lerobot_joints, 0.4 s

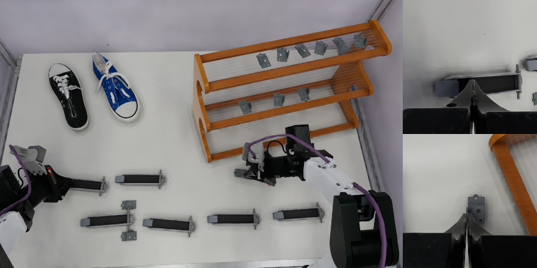R joints 2 99 52 -27 -53 -70, 311 -177 40, 13 80 -58, 99 -17 -2, 2. L joints 23 84 30 6 40 5, 313 326 34, 72 -39 -57, -14 -89 43, 0. Camera 7 2 1003, 41 -5 -91, -4 -100 4
{"right_j1.pos": 2.2, "right_j2.pos": 98.9, "right_j3.pos": 52.1, "right_j4.pos": -27.3, "right_j5.pos": -52.8, "right_j6.pos": -70.0, "right_grip.pos": 3, "left_j1.pos": 23.4, "left_j2.pos": 84.5, "left_j3.pos": 30.0, "left_j4.pos": 5.8, "left_j5.pos": 39.9, "left_j6.pos": 5.4, "left_grip.pos": 0}

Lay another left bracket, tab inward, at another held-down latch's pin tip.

{"right_j1.pos": 1.2, "right_j2.pos": 94.4, "right_j3.pos": 57.7, "right_j4.pos": -37.3, "right_j5.pos": -53.0, "right_j6.pos": -71.5, "right_grip.pos": 0, "left_j1.pos": 23.1, "left_j2.pos": 85.2, "left_j3.pos": 29.8, "left_j4.pos": 4.4, "left_j5.pos": 38.6, "left_j6.pos": 5.3, "left_grip.pos": 0}
